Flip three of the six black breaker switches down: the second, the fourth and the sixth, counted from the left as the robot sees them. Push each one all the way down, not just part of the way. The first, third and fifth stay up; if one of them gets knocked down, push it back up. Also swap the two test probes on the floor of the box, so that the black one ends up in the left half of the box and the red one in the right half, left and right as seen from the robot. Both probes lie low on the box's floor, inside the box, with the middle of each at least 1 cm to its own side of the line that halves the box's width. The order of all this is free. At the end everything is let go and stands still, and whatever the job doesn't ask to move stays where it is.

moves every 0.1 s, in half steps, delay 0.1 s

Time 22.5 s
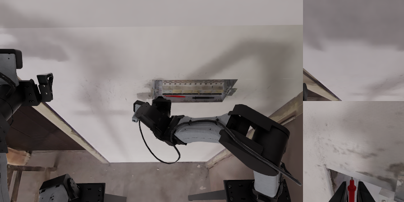C565 R509692342498553585503415553012 L422622325499554584600501501098

R524522513502502491500
R524524513503502493500
R523528511500504492500
R528526508498504490500
R527522508500504492500
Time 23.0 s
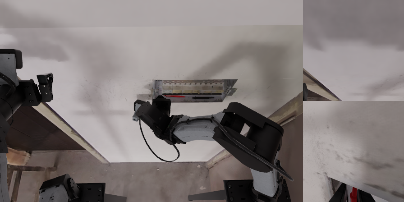C565 R509695343498552585503415552012 L422622325499554584600501501098

R523520509501502494500
R523520511498502492500
R525518511498502490500
R523518511498502492500
R522518513498502492500
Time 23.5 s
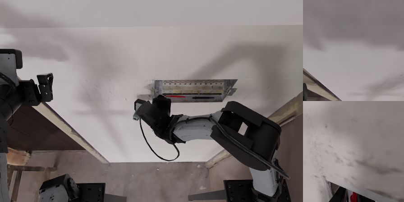C565 R509695345499551586503414551012 L422622325499554584600501501098

R520518514496502493500
R520516516496502493500
R519516512497500495500
R518516508497500495500
R518518506497500495500
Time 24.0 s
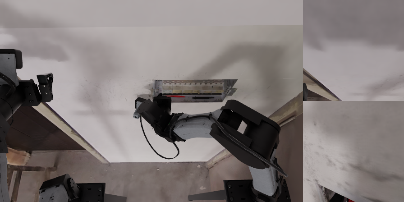C565 R510695346500551586503414551012 L422622325499554584600501501098

R517518504497500495500
R517518504497500495500
R517516504497500495500
R517516502497500495500
R514516499497500495500
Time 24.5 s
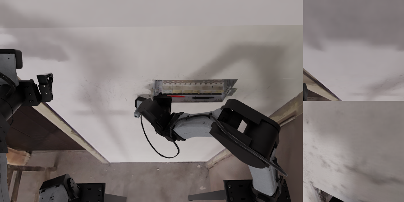C565 R510695348500550586503414550012 L422622325499554584600501501098

R511516495497500495500
R511516495495500495500
R511514495
R509514496
R509514496497502497495
R509516496497502497495
R509512496497502497495
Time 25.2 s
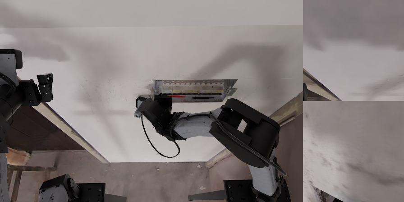C565 R511696348500551586502414551005 L422622325499554584600501501098

R508512498
R508512498
R506512499
R512500497
R516490498498500499506
R518484496
R521480493
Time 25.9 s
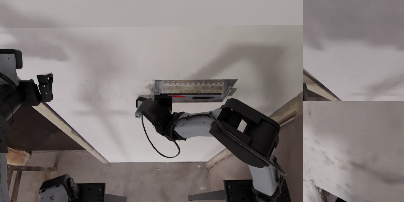C565 R512696347500551586501414551004 L422622325499554584600501501098

R519476492
R514472491
R507472494
R501472498
R498470500503502505506
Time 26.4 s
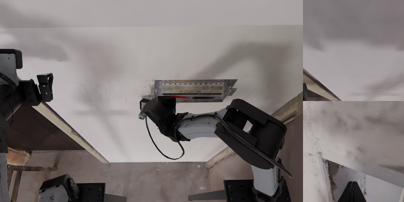C565 R515697346501553585499415553000 L422622325499554584600501501098

R496470501503502505500
R496470501503502505500
R500500500500500500500
R500500500
hold
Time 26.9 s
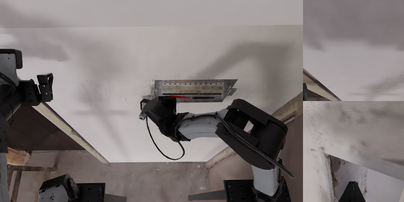C565 R515697345502554584498416554000 L422622325499554584600501501098

hold
R500494492
R500488482
R504476472503502503514
R505464468506502509511
R501466471506502509505
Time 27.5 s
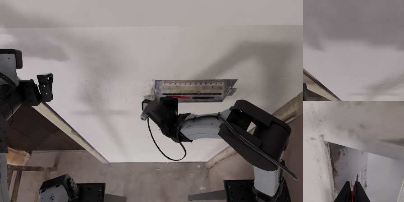C565 R518695343502554584499416554012 L422622325499554584600501501098

R498476472505500505500
R497476476505500505500
R497476476505500503500
R494478483505500503500
R489478490505500505500
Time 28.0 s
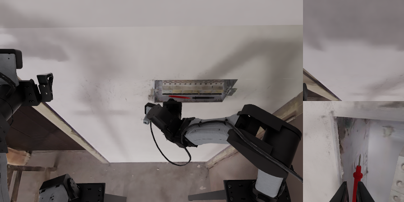C565 R520695339503555584498416555011 L422622325499554584600501501098

R485472497508502506500
R484470500508500508500
R484470500508500508500
R484470500508500506500
R486470501508500506500
